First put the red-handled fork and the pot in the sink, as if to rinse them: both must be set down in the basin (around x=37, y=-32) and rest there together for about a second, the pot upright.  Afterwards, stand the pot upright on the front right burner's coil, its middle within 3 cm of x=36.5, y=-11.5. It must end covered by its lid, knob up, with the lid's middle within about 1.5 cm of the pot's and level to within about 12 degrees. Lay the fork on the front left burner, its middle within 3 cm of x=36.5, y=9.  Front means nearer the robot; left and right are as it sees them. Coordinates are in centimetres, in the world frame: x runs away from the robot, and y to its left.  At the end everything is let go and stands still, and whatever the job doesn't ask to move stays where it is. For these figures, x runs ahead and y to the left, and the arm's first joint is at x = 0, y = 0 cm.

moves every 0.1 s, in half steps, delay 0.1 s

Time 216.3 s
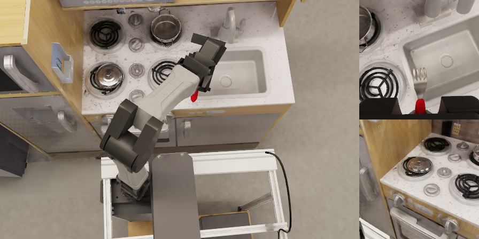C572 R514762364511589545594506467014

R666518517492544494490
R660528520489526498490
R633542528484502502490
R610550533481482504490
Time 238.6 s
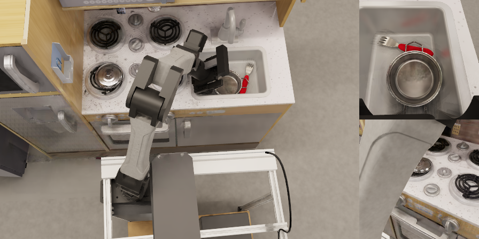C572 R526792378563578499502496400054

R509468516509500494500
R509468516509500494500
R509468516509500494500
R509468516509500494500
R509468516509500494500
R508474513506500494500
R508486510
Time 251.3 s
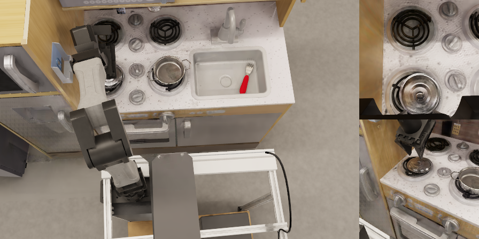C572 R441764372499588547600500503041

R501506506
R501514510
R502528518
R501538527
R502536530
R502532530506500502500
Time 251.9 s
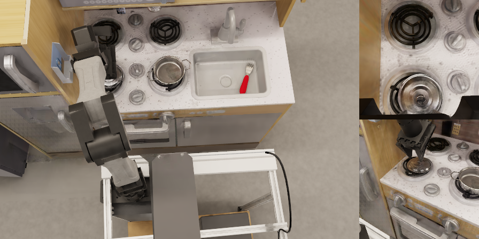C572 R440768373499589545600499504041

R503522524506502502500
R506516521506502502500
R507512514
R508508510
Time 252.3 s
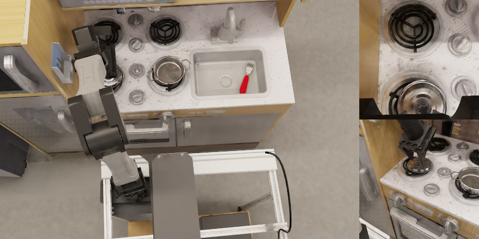C572 R440771375499589546600499504041

R507508507
R508508506
R509508504
R508508503
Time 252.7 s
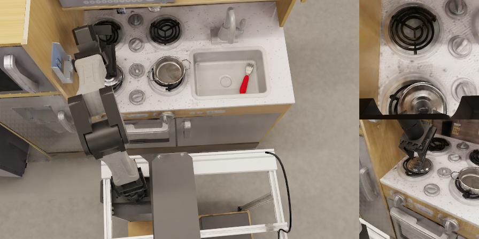C572 R440771376498588547600500504041

R507508500
R505510496
R503508495
R502506497
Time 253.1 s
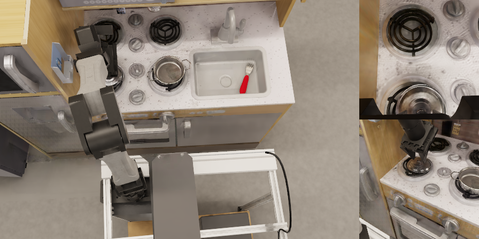C572 R440772377498588548600500503041

hold
hold
R501500498500500500460
R501500498500500500460
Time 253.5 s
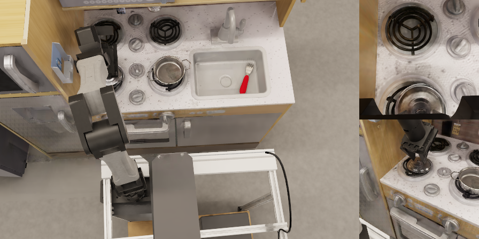C572 R440772377499588547600500503034

R500500500500500500472
R500498500500500500485
R500498500500500500485
R500498500500500500485
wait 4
R500480507504500501490
R497460515508500503490
R508444513508504503490
R518426509508508503490
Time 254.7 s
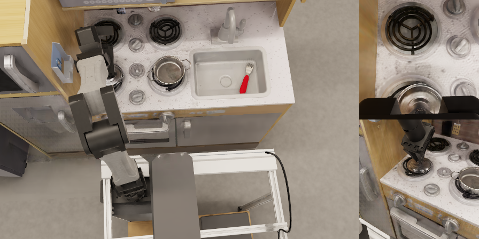C572 R441772376499588547600500503015

R543412500509524501490
R566408491509536501490
R599426474504550501490
R625448461498560499490
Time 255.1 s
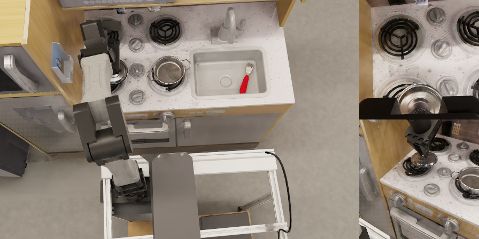C572 R448763377502587549600501493015

R637468464497556498490
R636482466497546498490
R619500473497528498490
R603510479495516497490
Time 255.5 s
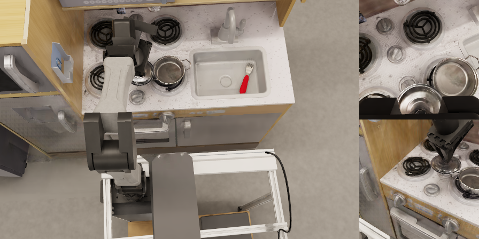C572 R470758374516587546594501465015

R570506489
R546502499
R521502504502494501490
R508502506502494501490
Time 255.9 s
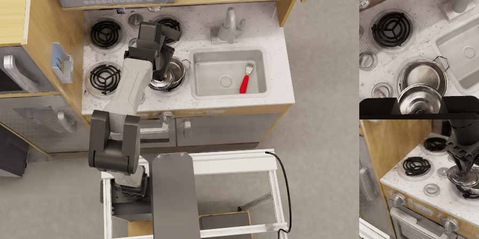C572 R483759371520588542591499458015

R502500508
R499500509
R499500509
R500498507
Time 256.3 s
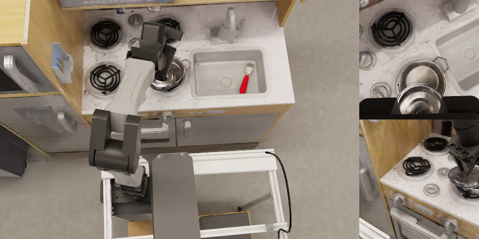C572 R484760371519589542592499460015

R500498507
R500498507
R501498506
R499498504
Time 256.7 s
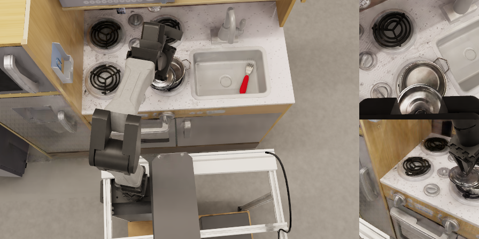C572 R484760372519588543592500460015

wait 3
R506500509
R511502517
R524506533
R533506548
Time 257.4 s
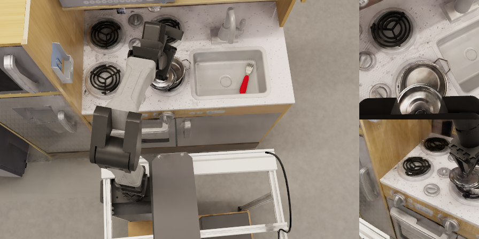C572 R484761373519589542592500460015

R533506548
R527508542506500499490
R514506526
R508504517
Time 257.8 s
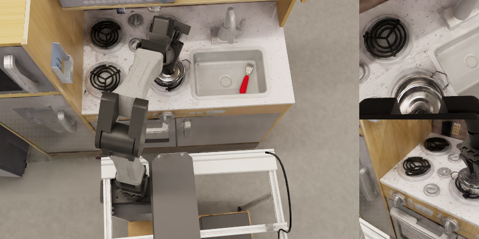C572 R489764378519589542591500459015

R504498512
R503496509
R503498507
R504498505
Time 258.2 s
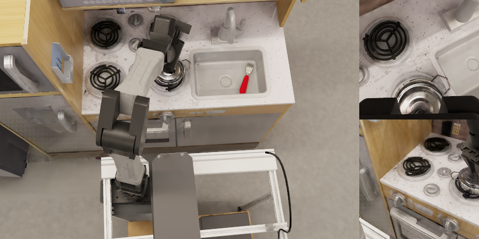C572 R489765380519588543592500460015

R502498504
R502496504
R501496503
R501496503
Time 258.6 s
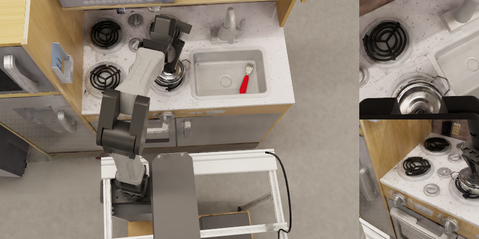C572 R489765380519588543592500460015

hold
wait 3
R500500500500500500524
R500500500500500500524
R500500500500500500523
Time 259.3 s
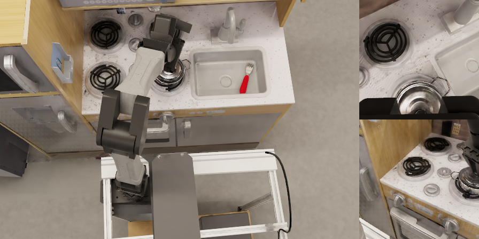C572 R490764380519588544592500460026

hold
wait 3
R501482506504500498500
R502464511507500497500
R507452504507500497500
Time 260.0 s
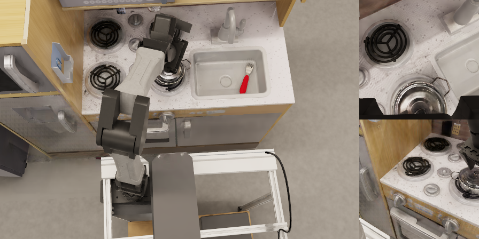C572 R490764381519588544592500460039

R510448492506502499500
R529464459500508500500
R548478436497514501500
R582494420500522500500
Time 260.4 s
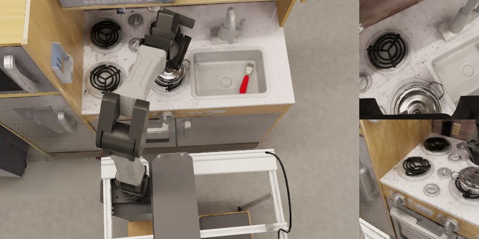C572 R493758381521586547591501458039

R601516406500526500500
R613534410497526501500
R620540424500524500500
R626526462505516496500
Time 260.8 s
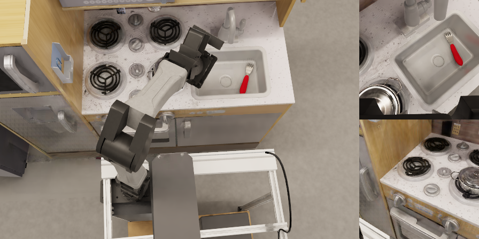C572 R512760368528587541582501442039

R635522489505510496500
R633526521500496500500
R634520544500486500500
R618522554496470502500
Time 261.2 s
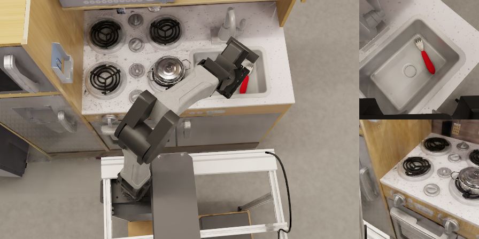C572 R536765365532587539576501435039

R592532549488458507500
R556544535483450511500
R529552524478446514500
R503548507478454514500
